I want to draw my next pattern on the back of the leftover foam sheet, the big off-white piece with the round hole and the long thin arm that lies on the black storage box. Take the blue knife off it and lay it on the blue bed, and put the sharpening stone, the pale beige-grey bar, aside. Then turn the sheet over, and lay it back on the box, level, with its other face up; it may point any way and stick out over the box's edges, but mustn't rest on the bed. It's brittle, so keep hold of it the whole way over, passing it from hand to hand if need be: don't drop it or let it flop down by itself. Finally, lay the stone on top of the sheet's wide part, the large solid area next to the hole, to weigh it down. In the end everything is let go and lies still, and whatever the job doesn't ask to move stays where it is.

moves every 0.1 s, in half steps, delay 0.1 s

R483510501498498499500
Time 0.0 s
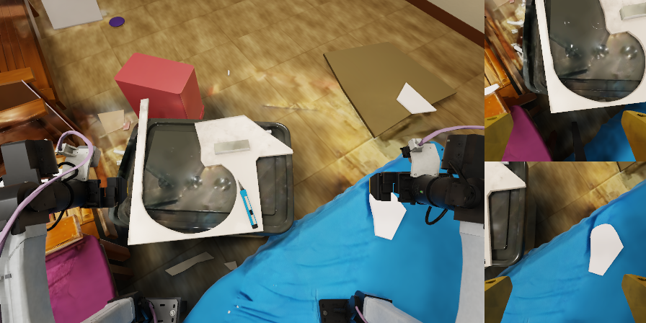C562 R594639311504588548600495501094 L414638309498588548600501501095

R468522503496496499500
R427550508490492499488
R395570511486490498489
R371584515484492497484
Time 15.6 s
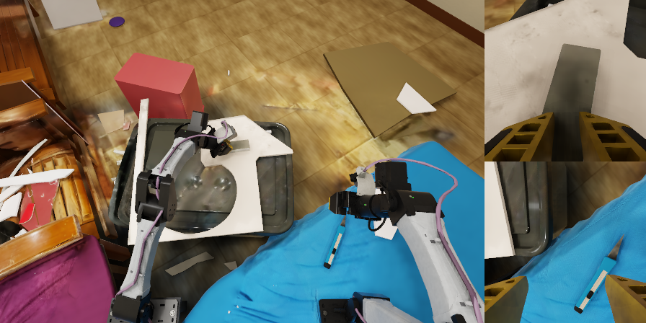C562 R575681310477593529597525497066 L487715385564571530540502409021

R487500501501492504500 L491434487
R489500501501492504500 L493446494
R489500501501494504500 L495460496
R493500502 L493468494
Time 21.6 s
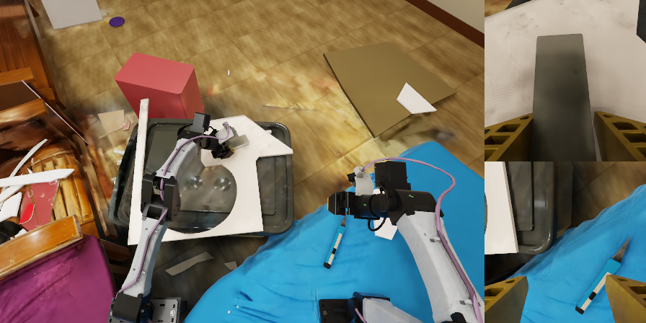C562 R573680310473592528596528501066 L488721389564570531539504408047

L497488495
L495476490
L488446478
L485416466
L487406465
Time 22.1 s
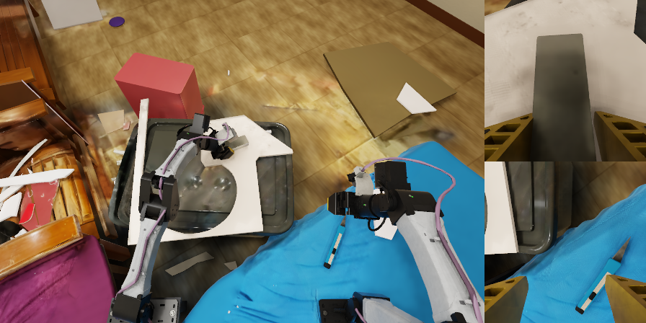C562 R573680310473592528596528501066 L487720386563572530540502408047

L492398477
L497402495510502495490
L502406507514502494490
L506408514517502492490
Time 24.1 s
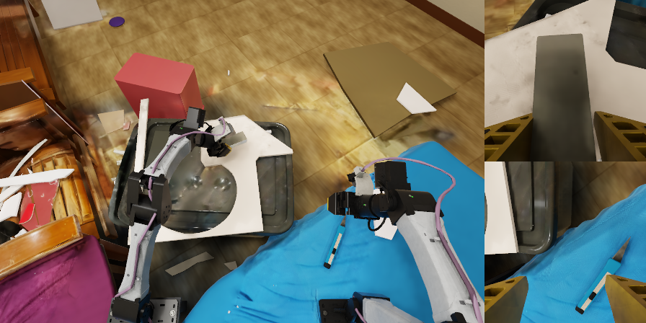C562 R573680310473592528596528501066 L486707383564571531541504409047

L500506500
L501508498
L501508498
L501506498
L501506498
L501508498
L506504481
L511502462
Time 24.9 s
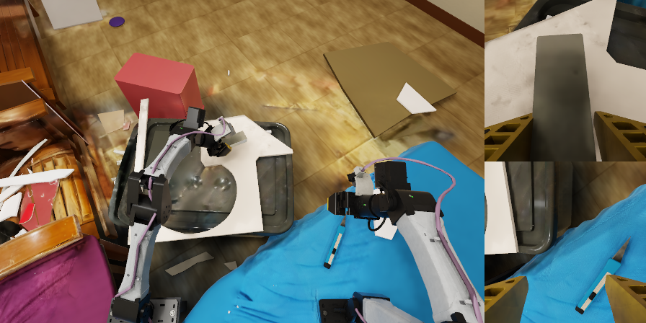C562 R573680310473592528596528501066 L486707384564570532541504409047

L525496414
L536470383502496501490
L556442364509494498490
L568426366518494497490
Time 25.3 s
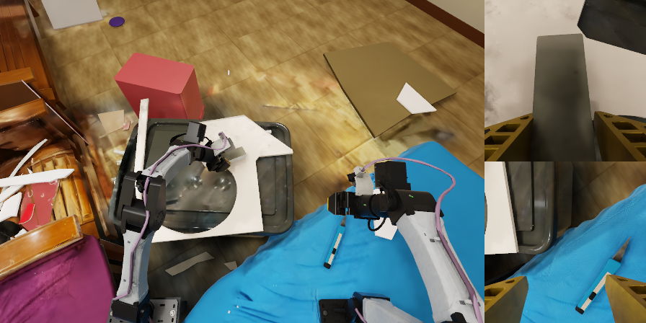C562 R573680310473592528596528501066 L487712362562574524541496409047

L567432369520492495490
L556450370515488498490
L546468370511484499490
L542478369508482500490
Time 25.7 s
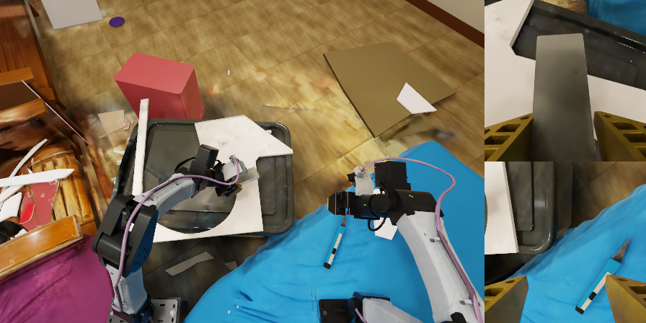C562 R573680310473592528596528501066 L499703336564572526539499408047

L539482364508480500490
L541480366508478500490
L538482367509478498490
L537484371509476498490
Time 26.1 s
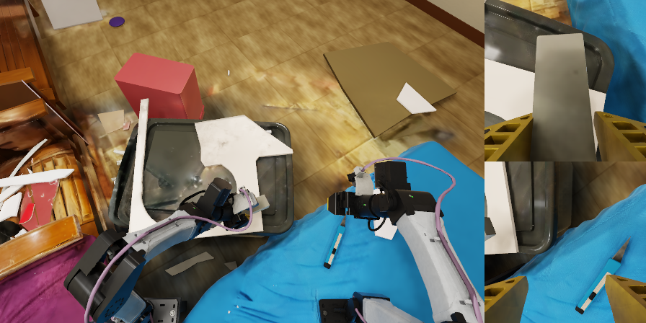C562 R573680310473592528596528501066 L507701307564572526539499408047

L533492372509474498490
L528498373508472500490
L526502374508470500490
L523502378509466498490
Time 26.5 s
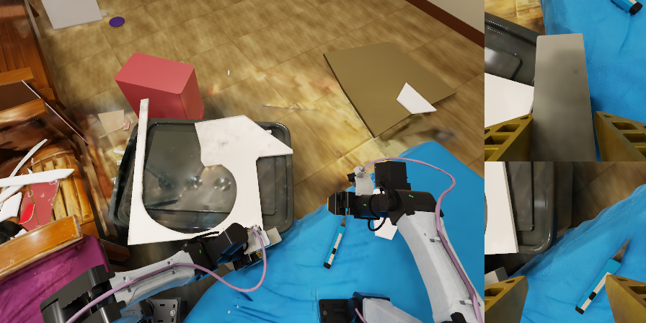C562 R573680310473592528596528501066 L514701279563573525537500407047

L522504388509466496490
L519506397509464496490
L513512420509464496490
L510520436511464497490
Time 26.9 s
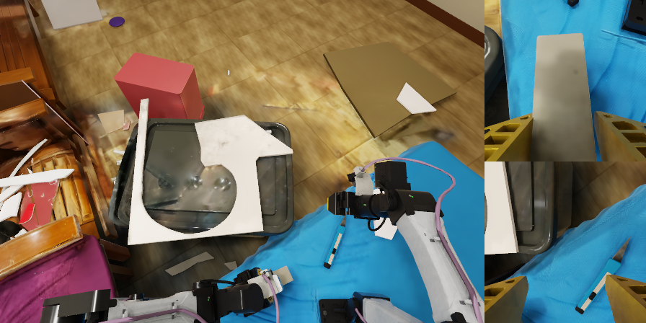C562 R573680310473592528596528501066 L520702252564573524537498407047

L507538469513466499490
L507544492515468498490
L507544519516472496490
L508542531517474492490
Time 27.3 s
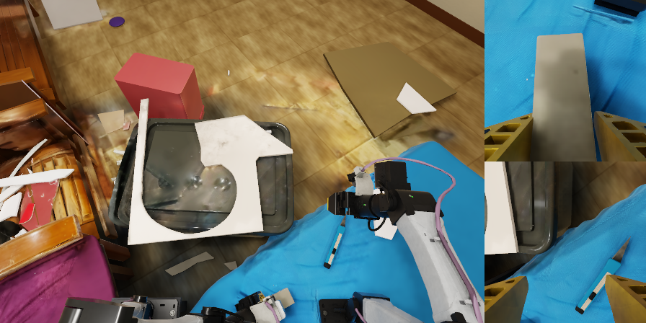C562 R573680310473592528596528501066 L520710242560576526542498409047

L506530535517478490490
L500524535517480492490
L494514534516482494490
L492510533518482497490
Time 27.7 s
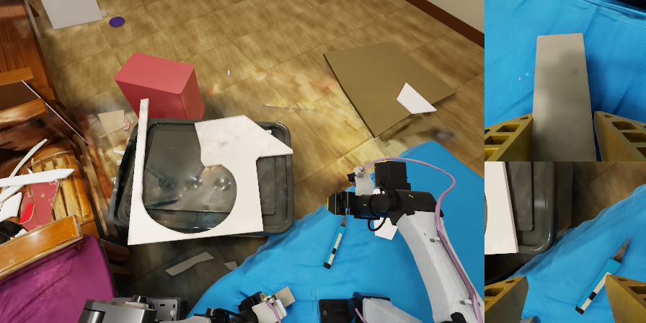C562 R573680310473592528596528501066 L522713243562574528545497411047

L489510532517484499490
L486512533518484501490
L484512533518484501534
L484512533518484501534
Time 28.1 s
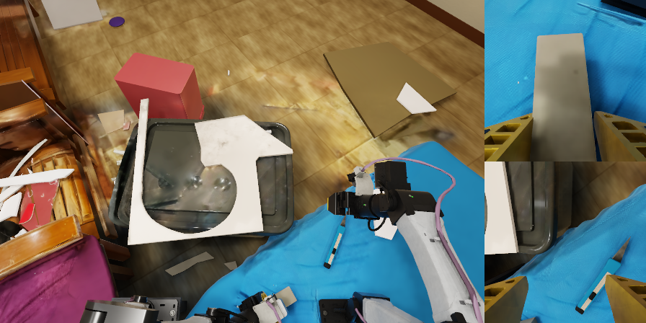C562 R573680310473592528596528501066 L523713243563572529545496411050

L483512530516486503527
L472524523513490512500
L470528516510492515500
L476522510507496512500
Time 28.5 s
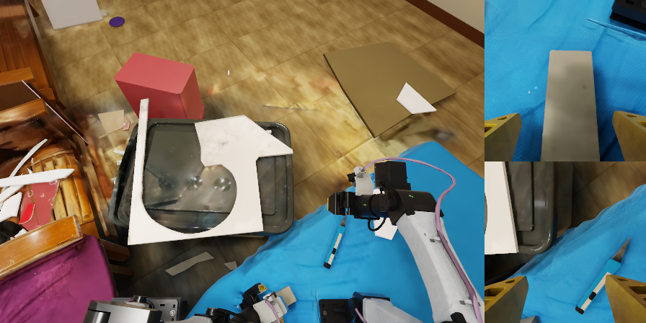C562 R573680310473592528596528501066 L523712246563568537550500414079

L482514505504498509500
L487510502502500507500
L492506500
L496502499
